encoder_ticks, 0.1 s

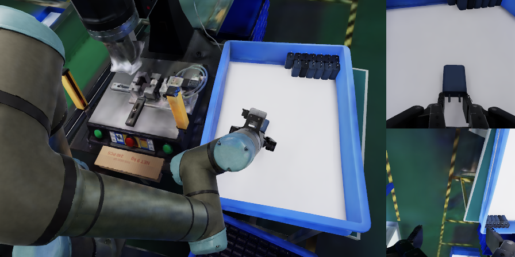R joints 46 -127 110 -95 -70 -41, 375 -437 422, 49 0 -87, -3 100 -1, 87. L joints 24 -67 129 -176 -60 132, 459 5 37, 60 -12 -79, -20 -98 0, 28. Camera 76 -3 740, 44 26 -86, 28 -95 -14
2567,600,3302,961,1248,1580,87,2318,1286,3515,45,1365,3555,28

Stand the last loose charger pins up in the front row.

2567,600,3302,961,1248,1580,87,2320,1291,3512,41,1364,3556,28
